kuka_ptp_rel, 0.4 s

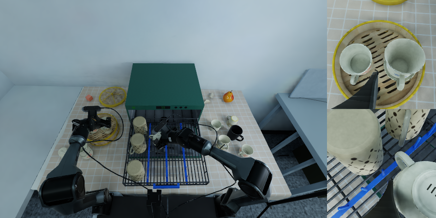R joints 52 90 -69 1 33 1, 271 30 195, 39 50 -77, 77 -63 -2, 65. L joints 11 78 -56 -4 34 7, 361 365 188, 60 10 -79, 12 -99 -3, 90. Camera -97 12 897, 62 0 -78, 2 -100 2

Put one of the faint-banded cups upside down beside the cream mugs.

R: PTP_REL {A1 0.22, A2 -0.03, A3 0.14, A4 -0.79, A5 -0.37, A6 0.90}
R: GRIP(51.4)
L: PTP_REL {A1 0.27, A2 -0.01, A3 -0.08, A4 -0.79, A5 0.08, A6 1.04}
L: GRIP(91.0)
